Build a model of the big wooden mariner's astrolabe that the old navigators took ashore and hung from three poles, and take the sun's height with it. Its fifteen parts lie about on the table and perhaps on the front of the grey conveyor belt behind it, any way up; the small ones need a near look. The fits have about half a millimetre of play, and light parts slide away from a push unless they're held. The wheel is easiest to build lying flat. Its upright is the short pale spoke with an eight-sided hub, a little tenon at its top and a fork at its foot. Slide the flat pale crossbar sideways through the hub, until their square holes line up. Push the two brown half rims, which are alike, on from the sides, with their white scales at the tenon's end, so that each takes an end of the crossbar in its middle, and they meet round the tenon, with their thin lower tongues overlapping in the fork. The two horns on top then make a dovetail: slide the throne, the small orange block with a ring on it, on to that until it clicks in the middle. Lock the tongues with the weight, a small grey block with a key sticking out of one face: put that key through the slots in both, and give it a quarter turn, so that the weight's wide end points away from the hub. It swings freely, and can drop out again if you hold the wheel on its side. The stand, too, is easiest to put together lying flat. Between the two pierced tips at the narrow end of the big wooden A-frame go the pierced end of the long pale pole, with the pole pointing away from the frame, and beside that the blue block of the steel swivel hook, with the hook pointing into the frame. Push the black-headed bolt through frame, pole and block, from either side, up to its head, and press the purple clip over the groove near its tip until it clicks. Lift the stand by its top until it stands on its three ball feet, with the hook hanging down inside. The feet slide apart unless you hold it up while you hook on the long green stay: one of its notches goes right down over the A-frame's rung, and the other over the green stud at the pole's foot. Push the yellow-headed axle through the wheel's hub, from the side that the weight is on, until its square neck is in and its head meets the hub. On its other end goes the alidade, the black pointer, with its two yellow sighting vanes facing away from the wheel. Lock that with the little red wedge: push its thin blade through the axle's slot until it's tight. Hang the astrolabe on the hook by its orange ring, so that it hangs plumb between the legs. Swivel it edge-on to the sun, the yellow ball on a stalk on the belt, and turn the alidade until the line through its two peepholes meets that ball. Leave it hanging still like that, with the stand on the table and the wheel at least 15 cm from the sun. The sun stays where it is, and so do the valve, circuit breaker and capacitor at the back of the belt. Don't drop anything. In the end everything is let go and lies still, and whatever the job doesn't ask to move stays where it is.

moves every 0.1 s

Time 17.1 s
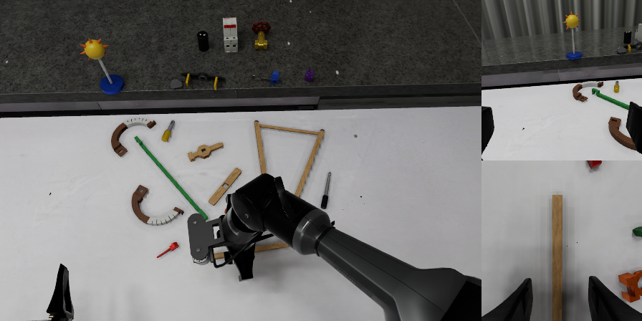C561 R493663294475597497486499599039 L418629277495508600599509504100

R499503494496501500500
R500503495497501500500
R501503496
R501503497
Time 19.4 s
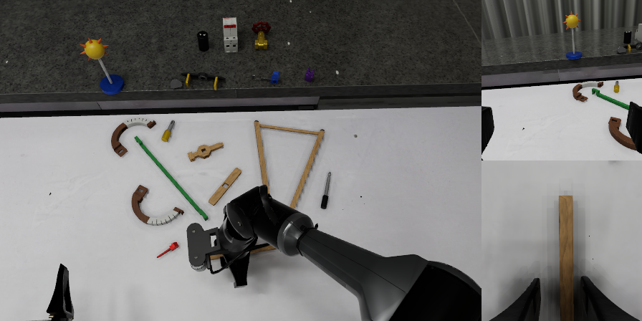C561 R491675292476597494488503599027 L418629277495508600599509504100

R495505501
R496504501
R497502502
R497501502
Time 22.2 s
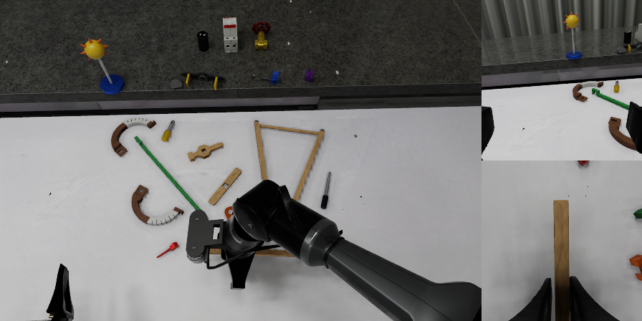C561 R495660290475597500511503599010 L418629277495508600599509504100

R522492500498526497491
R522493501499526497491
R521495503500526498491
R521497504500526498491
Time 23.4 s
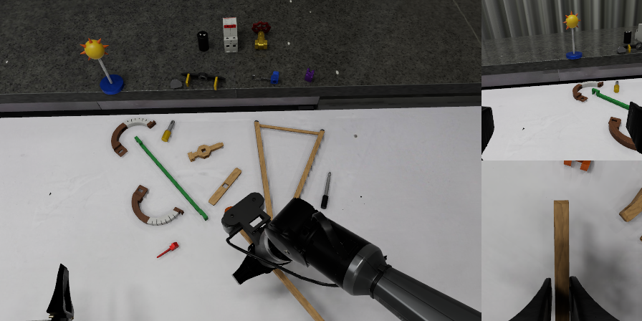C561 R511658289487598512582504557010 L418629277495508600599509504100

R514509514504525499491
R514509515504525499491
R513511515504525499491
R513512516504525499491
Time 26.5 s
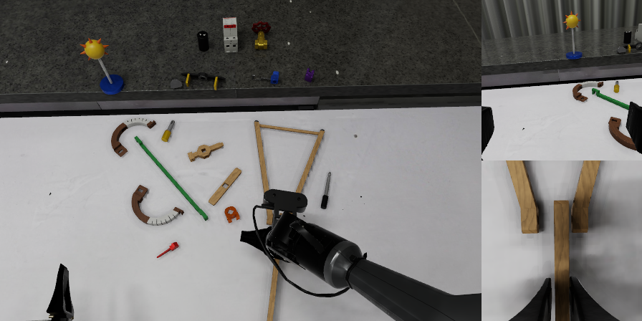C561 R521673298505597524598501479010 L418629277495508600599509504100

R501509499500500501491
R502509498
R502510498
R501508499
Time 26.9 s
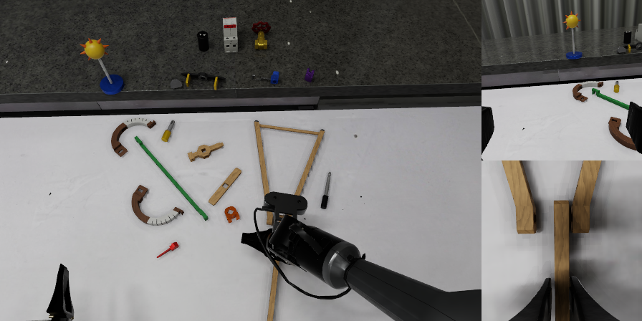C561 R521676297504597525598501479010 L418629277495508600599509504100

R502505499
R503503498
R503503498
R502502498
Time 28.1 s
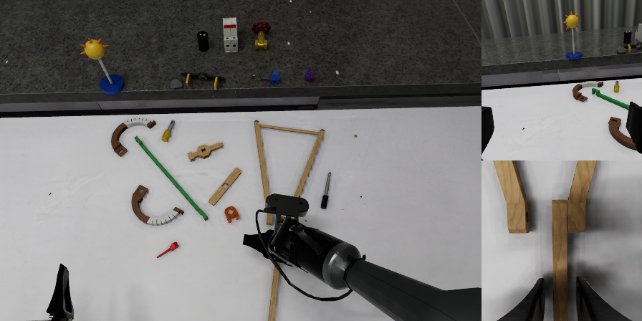C561 R522677297504597524598501479020 L418629277495508600599509504100

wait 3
R499493498
R499486496
R499475493
R498466490
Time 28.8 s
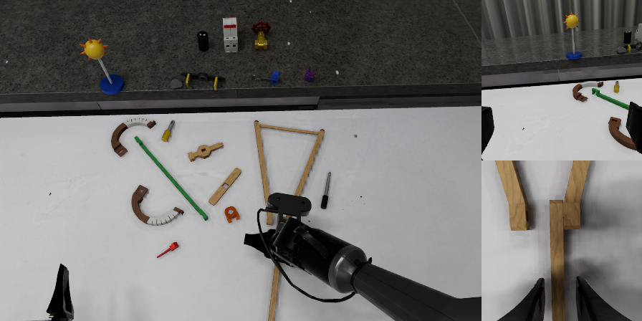C561 R523673296504597525598502478020 L418629277495508600599509504100

R495464498501499500500
R492465507503499500500
R491473522506499500500
R490479533509498499500
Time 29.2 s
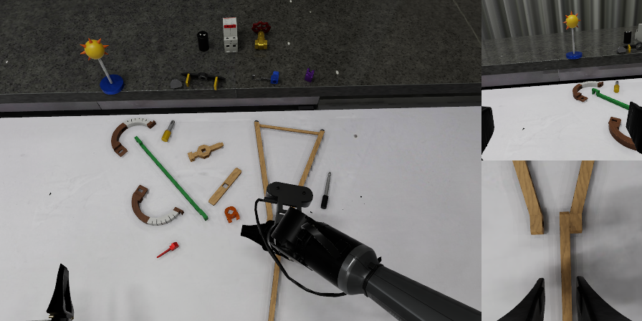C561 R520663299503596529598503478020 L418629277495508600599509504100

R491484540510498498500
R494487544510499497500
R495487546511500498500
R495486547512500499500
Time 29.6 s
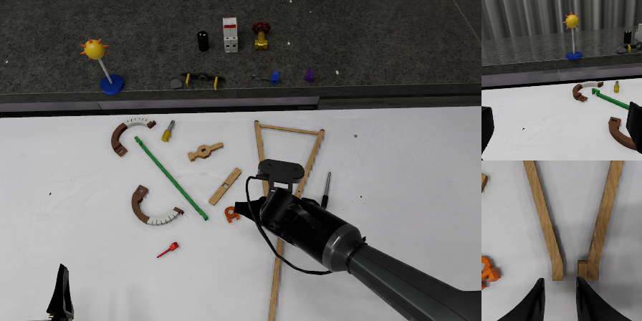C561 R518660312505592538598503479020 L418629277495508600599509504100

R495484549512500499500
R495483550513499499500
R495481550513499499500
R496480550514499499525
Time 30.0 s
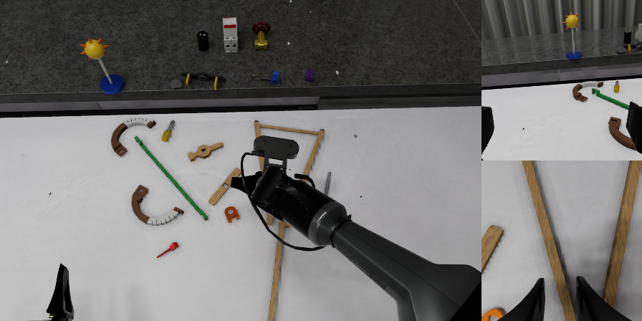C561 R517658326507588547598503480026 L418629277495508600599509504100

R496478551514500499525
R497476550515499499513
R498474550515499499500
R499473551516499499500
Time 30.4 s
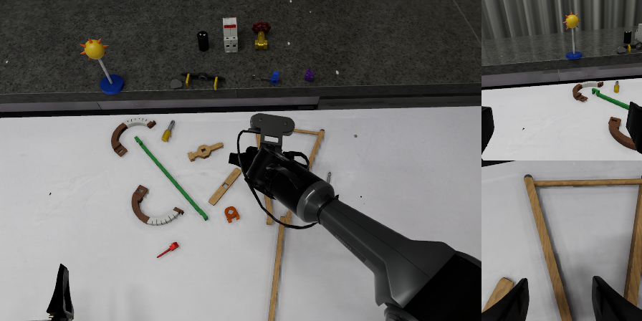C561 R517656340509582557598503480044 L418629277495508600599509504100

R499471551516499499500
R500469551516499499500
R501467551517499499500
R503466550517499498500
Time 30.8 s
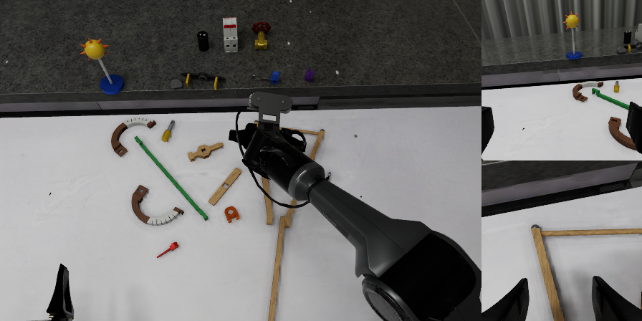C561 R517653355512574566598503480044 L418629277495508600599509504100

R504464549518499498500
R505462548518499498500
R505460545517499498500
R503462535515498499500
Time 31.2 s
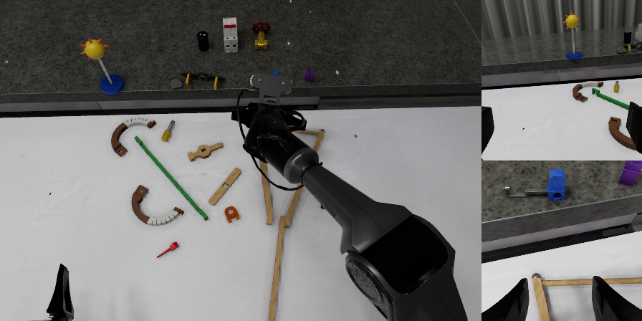C561 R519651368514566574598502480044 L418629277495508600599509504100

R503462529514498499500
R503462526513498499500
R503462525513499499500
R503462522512499499500
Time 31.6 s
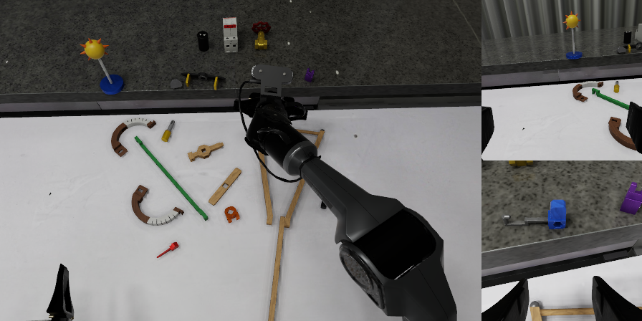C561 R520650375515561578598501480044 L418629277495508600599509504100

R502462519511499500500
R501462517511499500500
R500463513510498500500
R500463512510498500500
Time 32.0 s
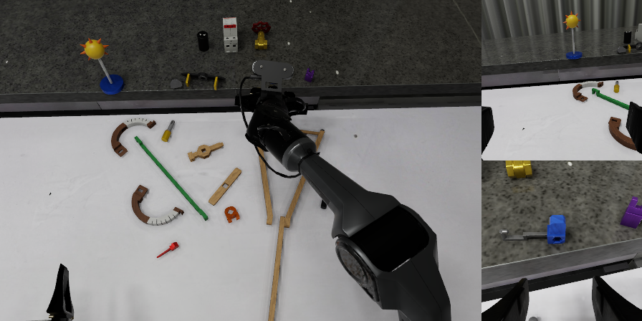C561 R521649378516558580598501480044 L418629277495508600599509504100

R501462513510498500500
R501461514511499500500
R501461513510499500500
R501462510510499500500
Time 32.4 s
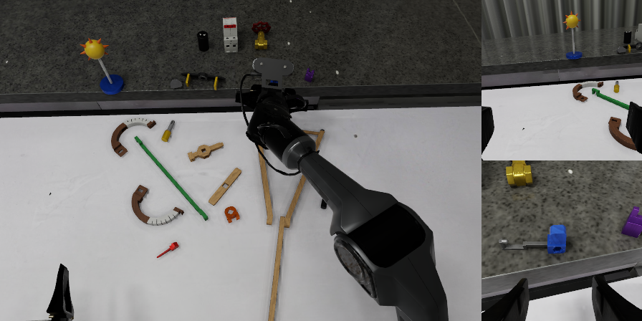C561 R521648380516556581598501480044 L418629277495508600599509504100

R500463508509499500500
R500464507508499501500
R500464506508499501500
R500464506508499501500
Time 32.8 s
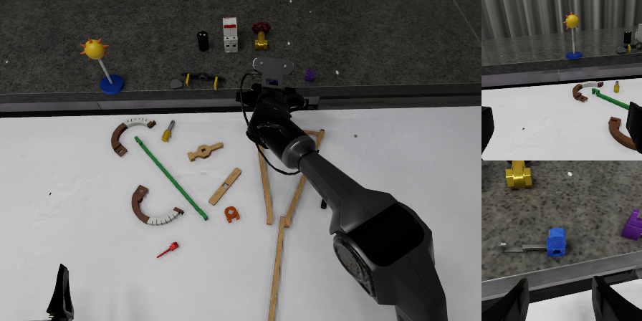C561 R521648381516556581598501480044 L418629277495508600599509504100

R499464505508499501500
R499467504507499501500
R500474503505499501500
R500485502503499500500
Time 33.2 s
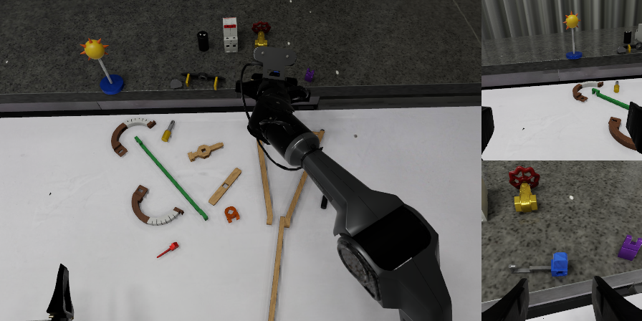C561 R521640382515551585598503481044 L418629277495508600599509504100

R500495501
hold
hold
hold
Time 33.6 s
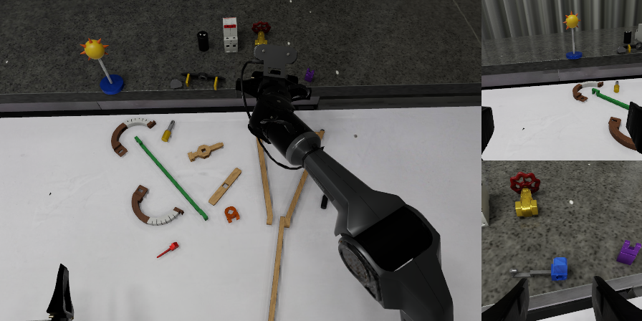C561 R521639383515550585598503481044 L418629277495508600599509504100

R501506505500500500486
R502511511500500500486
R503516516500500500493
R504521518
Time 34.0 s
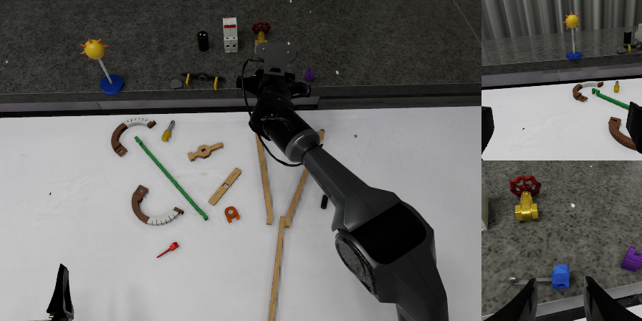C561 R522641386514550586598503481032 L418629277495508600599509504100

R503520516
R502516512
R501512510
R501510509
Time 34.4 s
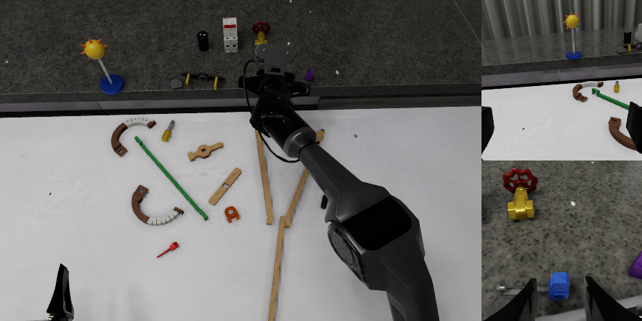C561 R523645390515549586598502482032 L418629277495508600599509504100

R500509508
R500509508
R500508507
R500508506
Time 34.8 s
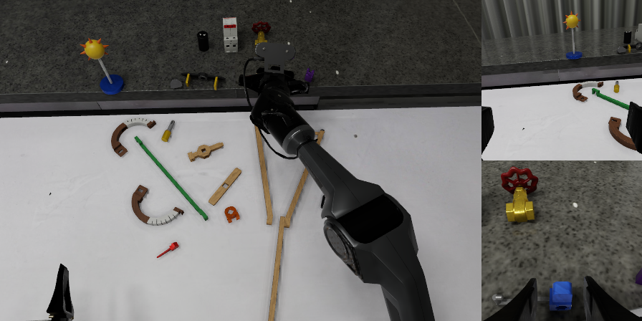C561 R523647393515549586598502482032 L418629277495508600599509504100

R501507505
R501506503
R500504501
R500503499
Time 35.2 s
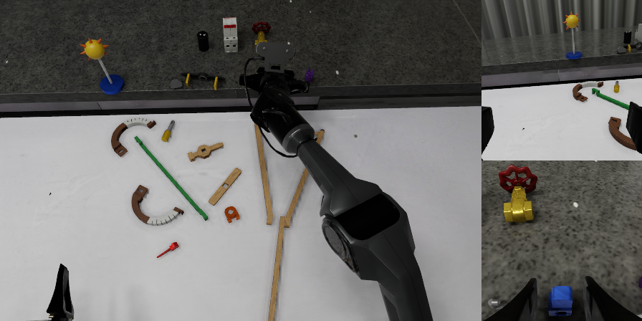C561 R523648394515549586598502482032 L418629277495508600599509504100

R499503499
R499503499
R500503499
R500503499500501501469
R500502499500500501469
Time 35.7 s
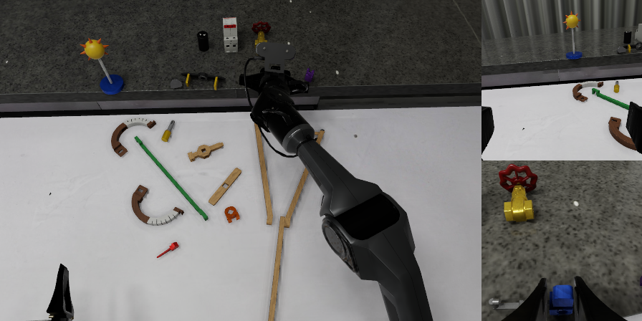C561 R523648394514550585598503482015 L418629277495508600599509504100

R500502499500500501484
R500502500500500500487
R500502500500500500487
R500502499500500500487
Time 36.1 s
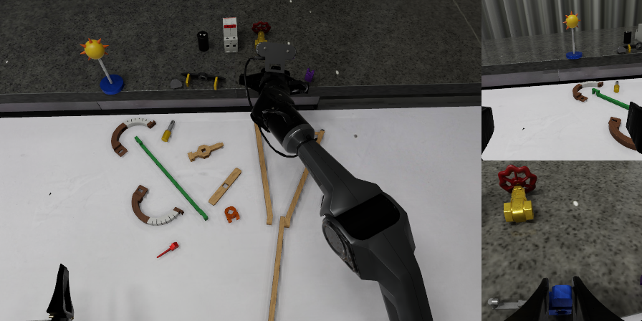C561 R523648394514550586598503481014 L418629277495508600599509504100

hold
hold
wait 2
R500494499
R500486499
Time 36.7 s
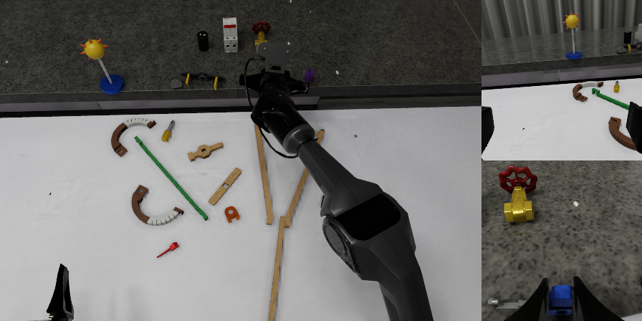C561 R523648394514550586598503482014 L418629277495508600599509504100

R496479495498497501490
R493473491497495503490
R483474483495489506490
R477479476493485508490
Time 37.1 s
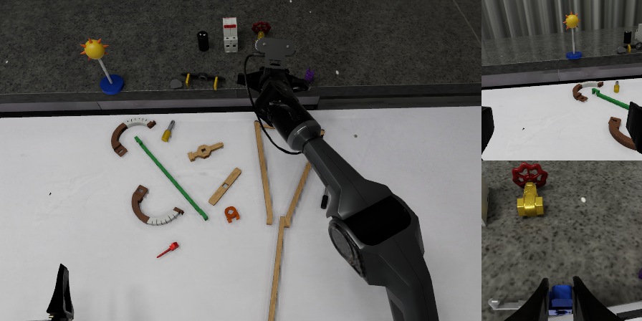C561 R520644390507556582599505488014 L418629277495508600599509504100

R470485472493481510490
R464487471495478512490
R472488481498484510490
R471483482501485511490
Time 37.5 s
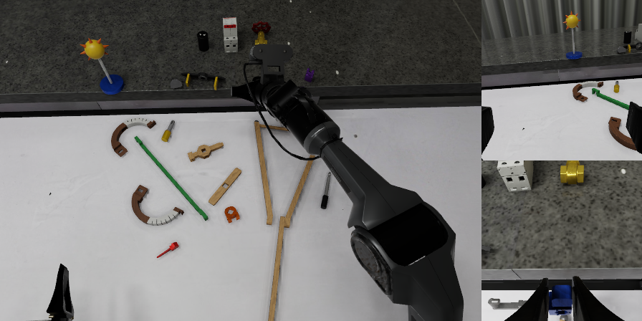C561 R513643380488564576599512505014 L418629277495508600599509504100

R469479479502484514490
R473480484503487513490
R475475485506488515490
R476471484508490518490
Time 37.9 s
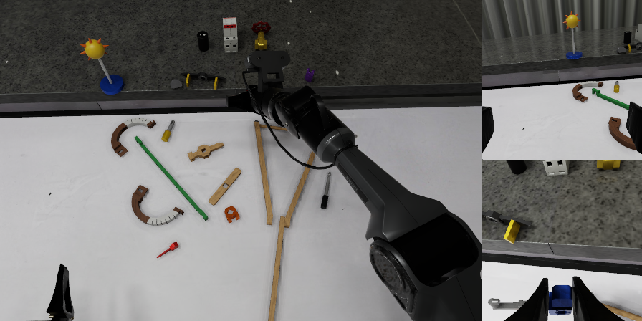C561 R507641372471564571596522518014 L418629277495508600599509504100

R490467485513496520490
R504464488518503522490
R519470495520510522490
R528477499521514521490
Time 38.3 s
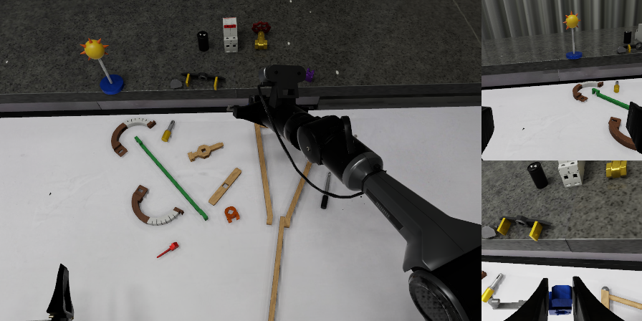C561 R510636364462550578591535522014 L418629277495508600599509504100

R535487506518517515490
R541493510515519509490
R534493513511517506490
R537497512509518503490
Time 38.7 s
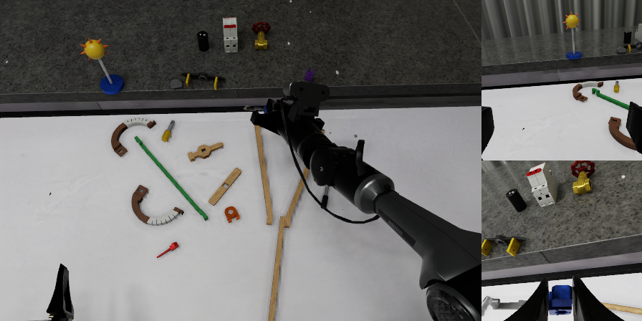C561 R519638363470539587591540513014 L418629277495508600599509504100

R540501511507519501490
R543505510506520499490
R546509508504520497490
R548513505503521495490
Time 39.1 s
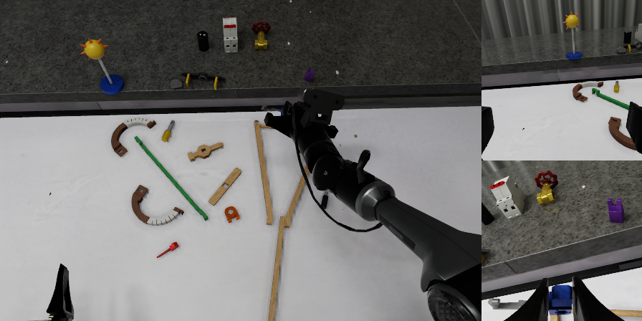C561 R530641364485538591593537500014 L418629277495508600599509504100

R548516503501520494490
R548519500499520493490
R548523497498520492490
R545524496497519492490
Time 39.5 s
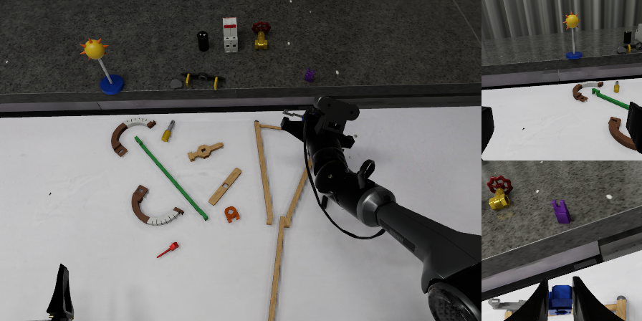C561 R542646362503539592594530484014 L418629277495508600599509504100

R545527493495518491490
R545529490493518490490
R542529489493517490490
R542531486492517490490
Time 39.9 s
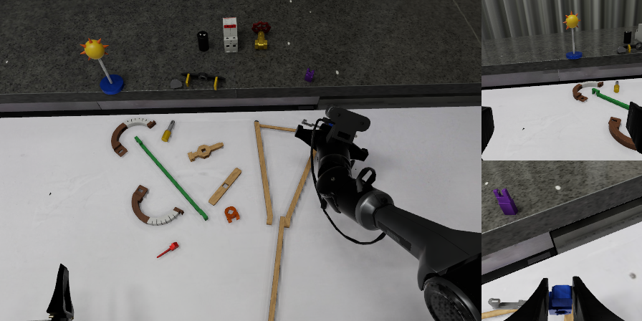C561 R553653358520544588593521469014 L418629277495508600599509504100

R541533484491516489490
R536530485491514490490
R531529486491512491490
R527528488492511492490
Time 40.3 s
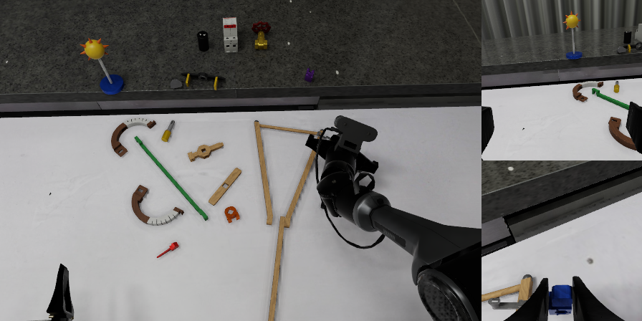C561 R561659354533549581590511457014 L418629277495508600599509504100

R522524491494509493490
R516525493496507494490
R512524496497505496490
R509524497498504497490
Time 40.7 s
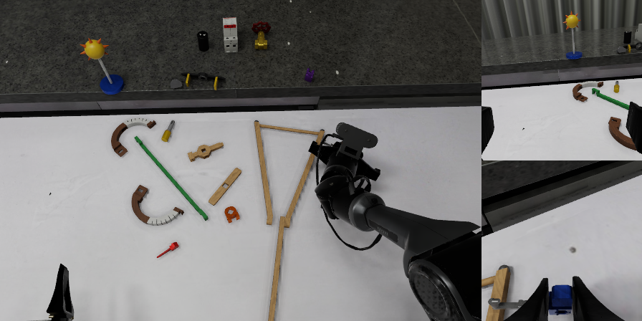C561 R564664352537551578588507453014 L418629277495508600599509504100

R508519498499503497490
R508516499499503496490
R508516499499503496490
R508516499499503496490
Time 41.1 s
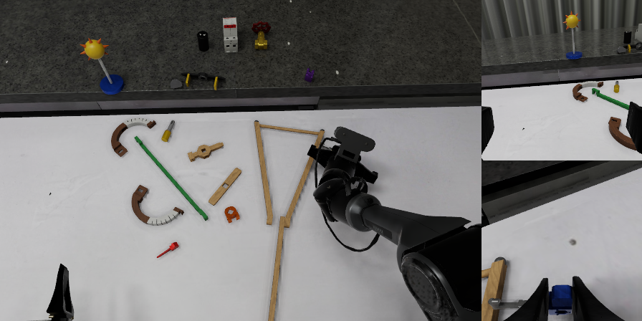C561 R564668352537551578588506453014 L418629277495508600599509504100

R508515499499503496490
R508514499500503496490
R508513499500504496490
R508511499500504497490
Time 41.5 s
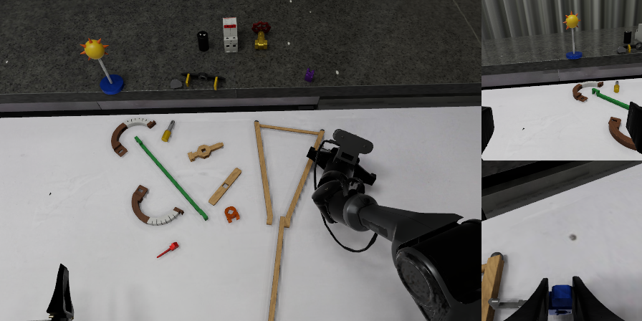C561 R564670352537551577588506453014 L418629277495508600599509504100

R508509498500503496490
R507507499500503496490
R507507499499503496490
R507507499499503496490
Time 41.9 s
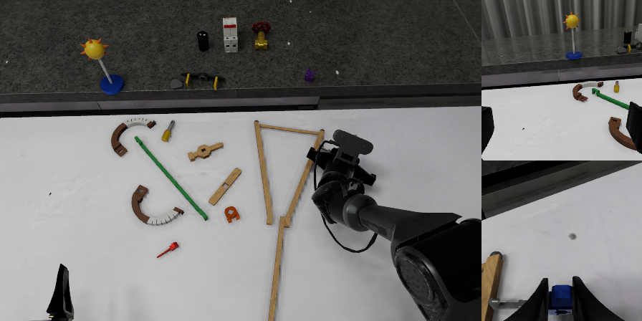C561 R565670352538551577588506453014 L418629277495508600599509504100

R507508499499503496490
R506505499500503497490
R503503500
R501503500
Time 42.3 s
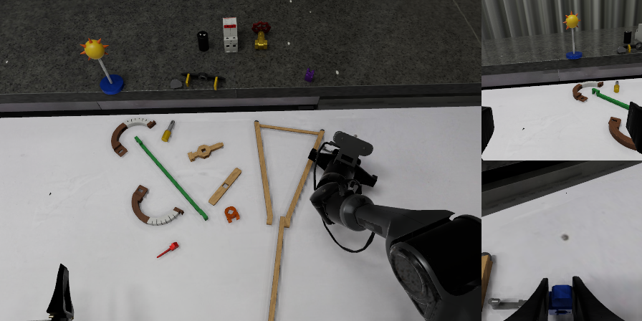C561 R566671352541549577587503451014 L418629277495508600599509504100

R500503499
R500503499
R500503499
R499502499
R499502499
R500502499
R500502499
R500502499
R499502500
R500502500
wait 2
R500502500499500500514
R500502499499500500511
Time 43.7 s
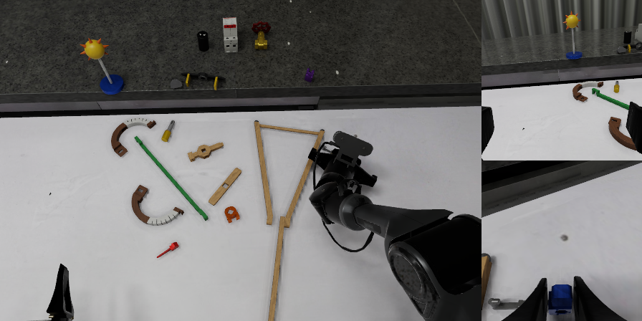C561 R566672352542550576587503451020 L418629277495508600599509504100

R500501499499500500507
R500495501
R500492502
R500492502
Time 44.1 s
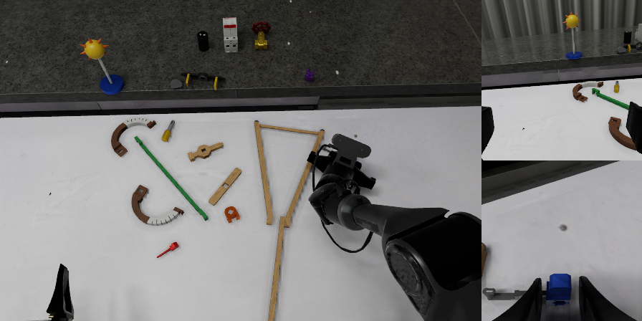C561 R566674351541551575587502451024 L418629277495508600599509504100

R497489496
R493485490
R490477483503498501500
R488471479502495502500
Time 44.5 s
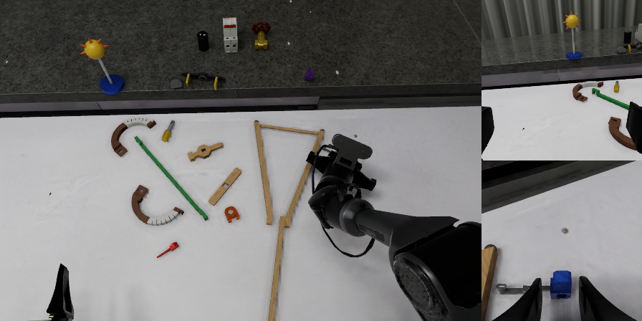C561 R564668348540550577588504452024 L418629277495508600599509504100

R488463487502489505500
R487459496501483507500
R486461501499478506500
R485464502498475504500
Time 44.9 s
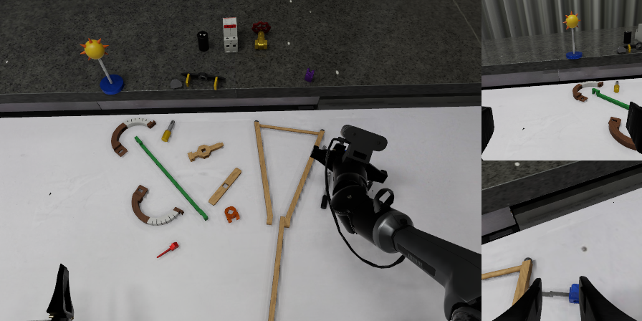C561 R560653347522550584594513467024 L418629277495508600599509504100

R485469499497473500500
R484472497497473498500
R485477495496473496516
R486481494495474495516
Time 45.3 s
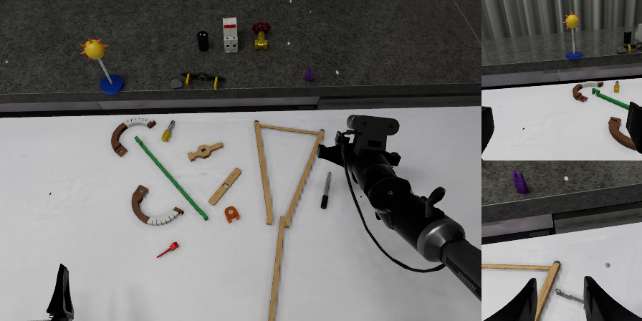C561 R557643346498552585599511495035 L418629277495508600599509504100

R487482495495475494508
R487483497496475494500
R488485498497475493500
R488487499497475493500
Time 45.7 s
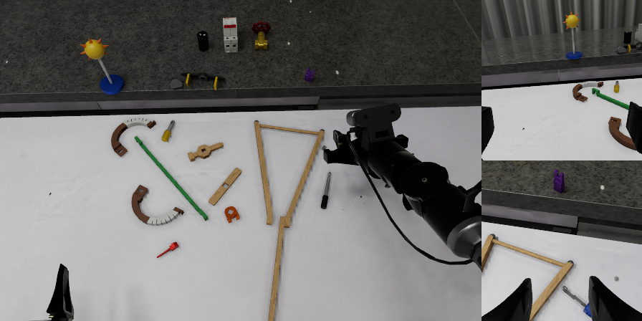C561 R554637345481556581597500523039 L418629277495508600599509504100

R490491500496476495500
R491494501495477496500
R494503500492477495500
R497510500490478495500
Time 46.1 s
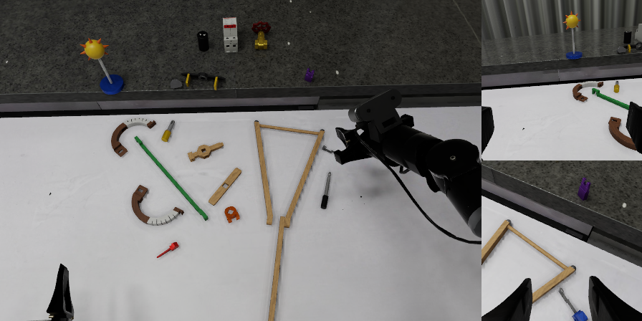C561 R554634346468561573588490547039 L418629277495508600599509504100

R501517499488478495500
R504520499487479495500
R508525499486479496500
R511527498485480497500
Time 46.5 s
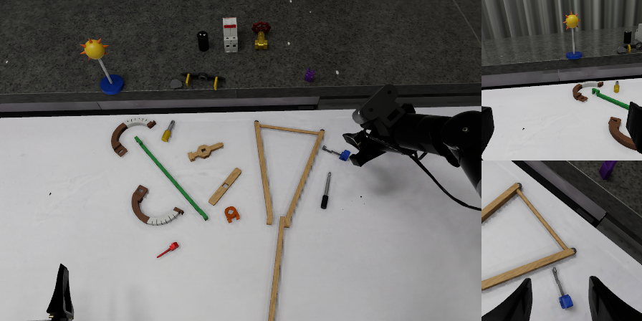C561 R559641348463573557573486567039 L418629277495508600599509504100

R514531497484481498500
R514531496484483499500
R508524495486487502500
R503520494488490504500
